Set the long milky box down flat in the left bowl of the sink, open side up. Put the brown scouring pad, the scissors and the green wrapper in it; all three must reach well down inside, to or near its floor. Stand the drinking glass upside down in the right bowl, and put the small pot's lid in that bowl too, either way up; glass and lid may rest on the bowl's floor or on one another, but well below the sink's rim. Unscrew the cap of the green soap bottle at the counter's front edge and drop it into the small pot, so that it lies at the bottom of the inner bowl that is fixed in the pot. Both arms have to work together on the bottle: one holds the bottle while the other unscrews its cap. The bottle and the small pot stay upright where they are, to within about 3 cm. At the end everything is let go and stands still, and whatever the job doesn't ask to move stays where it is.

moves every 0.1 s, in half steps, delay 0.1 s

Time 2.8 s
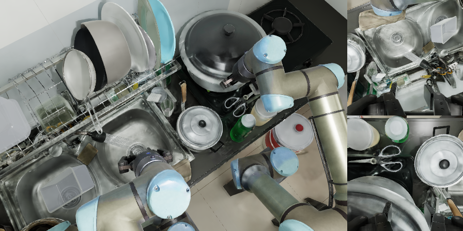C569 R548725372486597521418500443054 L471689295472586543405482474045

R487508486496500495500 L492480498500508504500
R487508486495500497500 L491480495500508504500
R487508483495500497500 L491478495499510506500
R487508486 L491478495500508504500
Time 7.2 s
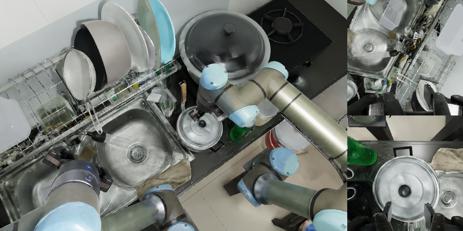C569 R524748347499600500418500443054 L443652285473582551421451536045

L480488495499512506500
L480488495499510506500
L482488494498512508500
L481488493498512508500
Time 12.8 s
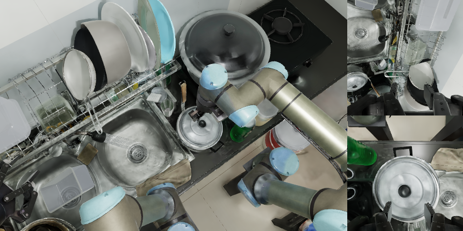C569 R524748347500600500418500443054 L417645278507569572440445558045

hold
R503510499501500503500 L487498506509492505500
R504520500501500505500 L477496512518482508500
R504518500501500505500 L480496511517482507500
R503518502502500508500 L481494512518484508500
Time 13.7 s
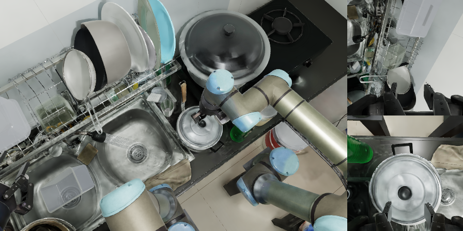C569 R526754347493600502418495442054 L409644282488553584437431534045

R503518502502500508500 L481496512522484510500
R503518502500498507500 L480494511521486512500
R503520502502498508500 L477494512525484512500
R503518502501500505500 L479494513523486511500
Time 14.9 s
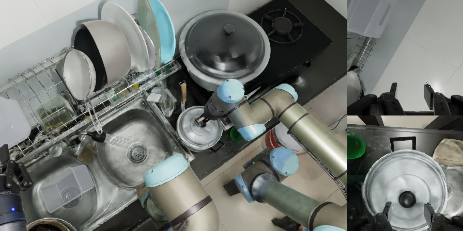C569 R527764348483598504420489441054 L397641288458508590450415484045

R499514502 L481496512513484505500
R499512502501500503500 L486496501512476507500
R499516502 L486496488512468507500
R499518502 L485492482509460505500
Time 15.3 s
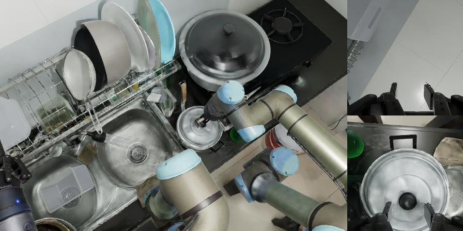C569 R526768348481598505420487441054 L393640289443497582459415468045

R497518501 L482492480505462499500
R497516501 L485490482494470490500
R497516501 L486490485488478484500
R499512502 L493492492486486485500
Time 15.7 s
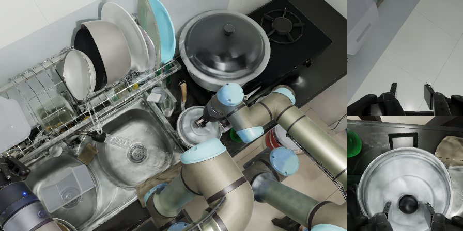C569 R526771348481598505420487441054 L389638285427501569461416461045

R497510501 L494490494486492488500
R497508501 L494490494487498486500
R497508501 L495488493486500485500
R500508500 L495490493486498488500
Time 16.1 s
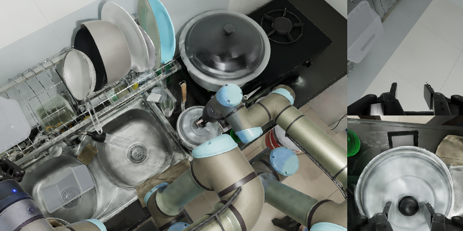C569 R526772348481598505420487441054 L388637283426512566456417466045

R500506500 L499488497488500489500
L500488500488502489500
L501488503488502489500
L501490503489502491500
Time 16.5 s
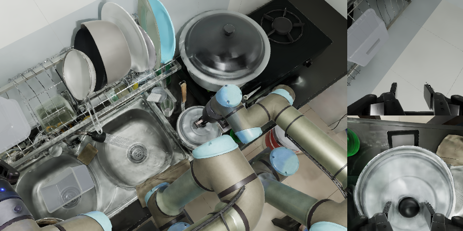C569 R526773348481598505420487441054 L387635282427523564449419472045

L501492503491502492500
L502494501492502493500
L502494501492502493500
L502494501494502494500
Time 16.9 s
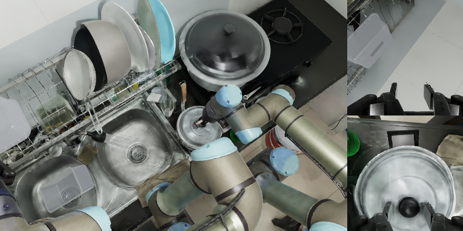C569 R526773348481598505420487441054 L387633282429532563444420478045

L501492503493502496500
L501494503495502497500
L501494503495502497500
L502496501496502495500
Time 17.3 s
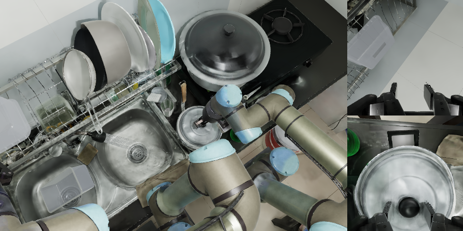C569 R526773348481598505420487441054 L387632282431535563442421481045

L502494501495502497500
L502494501495502497500
L502494501495502497500
L501494503494500494500
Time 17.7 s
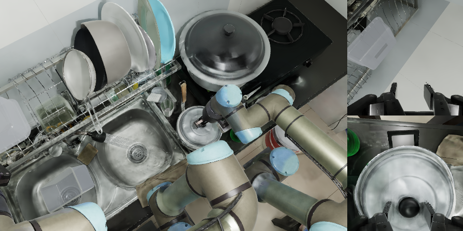C569 R526773348481598505420487441054 L388631282432539562440422484045

L501494503496500495500
L501494503495502497500
L502496501497502498500
hold
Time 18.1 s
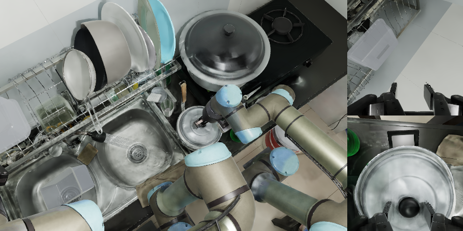C569 R526773348481598505420487441054 L388630282434543561438423487045

hold
hold
hold
L485530486499500495500
L449616449495498476500
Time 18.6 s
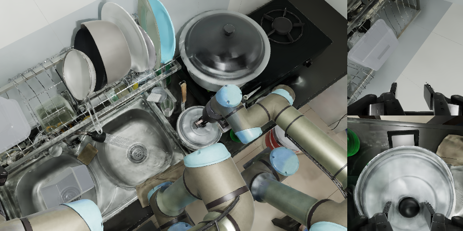C569 R526773348481598505420487441054 L387631282434544561437423487045

L413740403490496453500
L436692423493496464500
L452752415493500452500
L487830407492508438500
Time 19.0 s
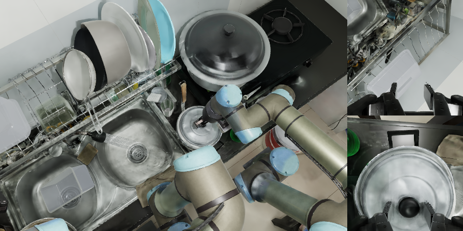C569 R526773348481598505420487441054 L376664269445560558422438489045

L493790420494508443500
L546782441496514442500
L592794456500520436500
L586754464502518445500
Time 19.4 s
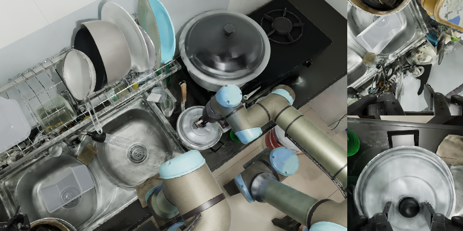C569 R526773348481598505420487441054 L378718256475577558404471497045

L603692486506520455500
L609656496509520461500
L614654499510520459500
L551562500506508482500
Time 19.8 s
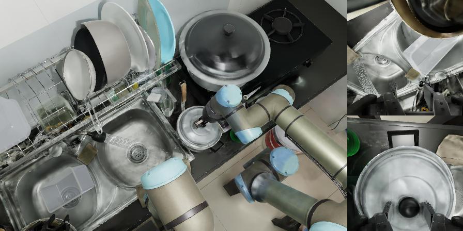C569 R526773348481598505420487441054 L401761253512577563401506511045

L512514500
hold
hold
hold
R501500498500500500460
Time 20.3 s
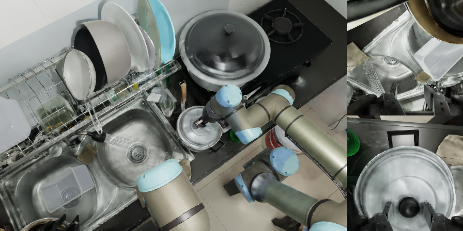C569 R526773348481598505420487441054 L402762253514576563401508512045

R502502497500500500460
R502502497500500500460
R501500498500500500463
R502500501500500500465
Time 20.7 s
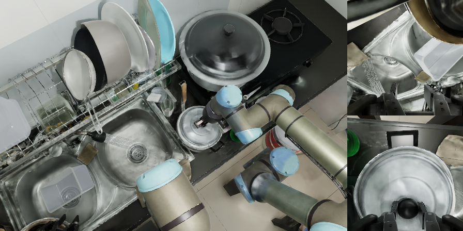C569 R526773348481598505420487441035 L402762253514576563401508512045

R502500501500500500466
R502500501500500500466
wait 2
R499490497
R500482496
R499470495
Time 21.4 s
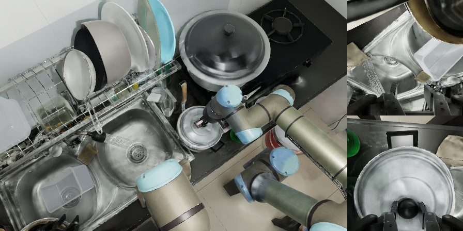C569 R526773348481598504420487441035 L402762253514576563401508512045

R498466496
R498474496
R496476495
R493472492
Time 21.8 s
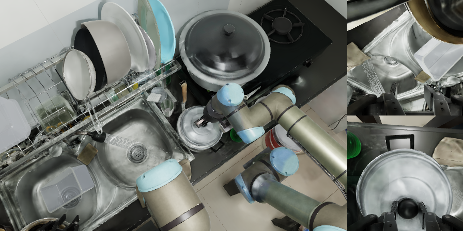C569 R526768347481598504420487441035 L402762253514576563401508512045

R493472492
R494474490
R494472490
R492472491
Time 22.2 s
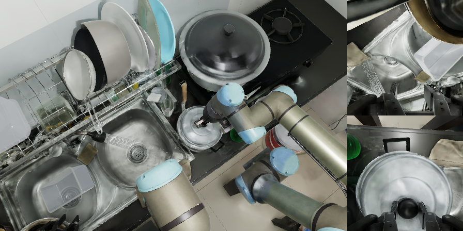C569 R525764345481598504420487441035 L402762253514576563401508512045

R495484497
R497494501
R499496502
R499496502
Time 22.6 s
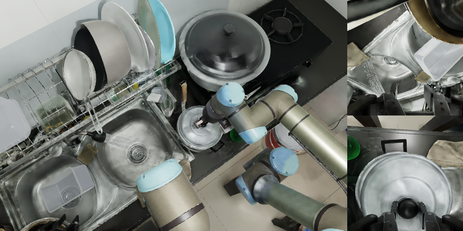C569 R524762344481598504420487441035 L402762253514576563401508512045

R499496502
R497496501
R497496501
R497496501
R499496502
R499496502
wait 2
R492494493
R476486470499500497490
R456478437497498494490
R440470405495496488490
R434466383496496486490
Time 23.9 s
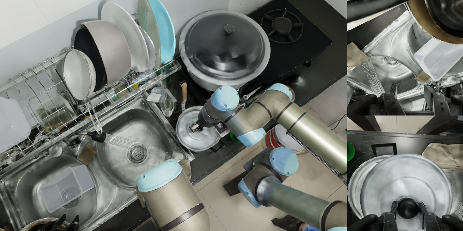C569 R519759337483599503420489441035 L402762253514576563401508512045

R435464370499496486490
R444470373503498488490
R459476391503498490490
R476486426503498495490
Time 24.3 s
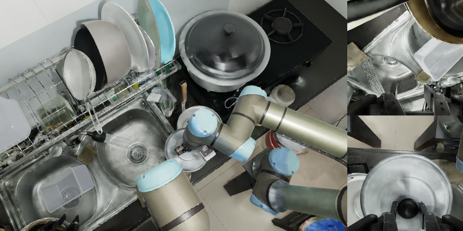C569 R508752314491600503421495439035 L402762253514576563401508512045

R490492466
R498498492
hold
hold
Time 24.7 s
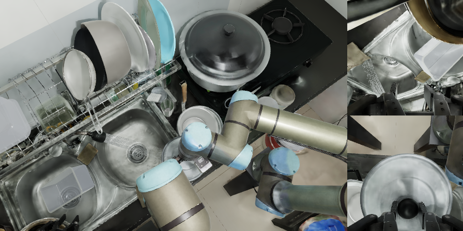C569 R506751307493600504421497438035 L402762253514576563401508512045

hold
R494504503
R472514512
R443528522503502499490
R413546535
R391566541505502499490
R371588547505502499490
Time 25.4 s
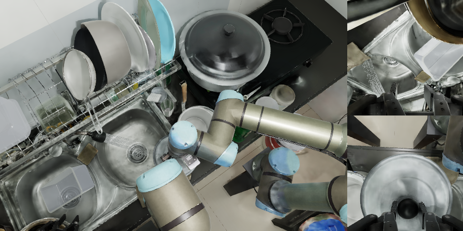C569 R495757312493600505421498439035 L402762253514576563401508512045

R361612549507502500490
R356634548507502500490
R360656546507502500490
R367674541507502500490
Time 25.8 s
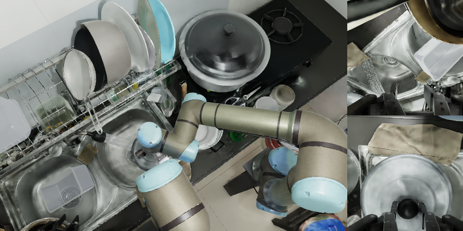C569 R466782322494599510420501440035 L402762253514576563401508512045

R381688537507502500490
R398696529507502500490
R417694523507504500490
R436686514504504500490
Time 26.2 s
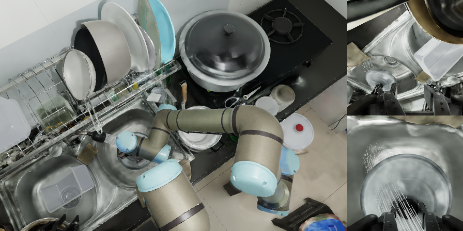C569 R448812328494599515419504441035 L402762253514576563401508512045

R453668510504502500490
R469644505
R482608503504500500490
R490568501
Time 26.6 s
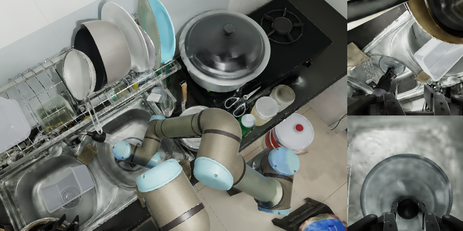C569 R440841329494598517418505443035 L402762253514576563401508512045

R496528500
R498508499
hold
hold
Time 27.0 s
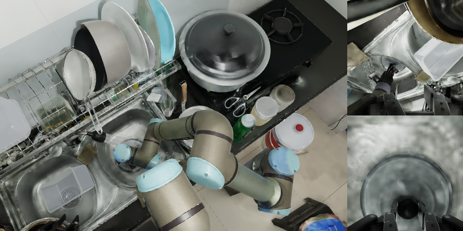C569 R439847330494598518418506443035 L402762253514576563401508512045

hold
R501500498500500500514
R501500498500500500514
R500496500500500500514
R500494500500500500509
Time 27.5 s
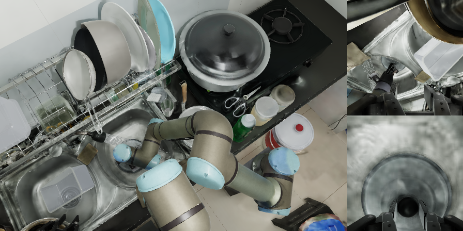C569 R439847329494598518418506443044 L402762253514576563401508512045

R500482500
R500470500
R500474500
R502476501
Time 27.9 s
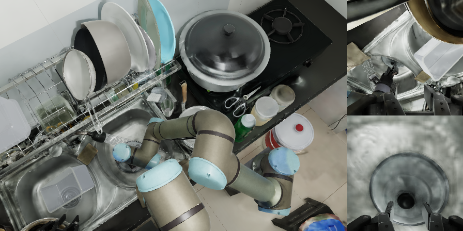C569 R439844329494598518418506443048 L402762253514576563401508512045

R503474499
R503474499
R500486500
hold
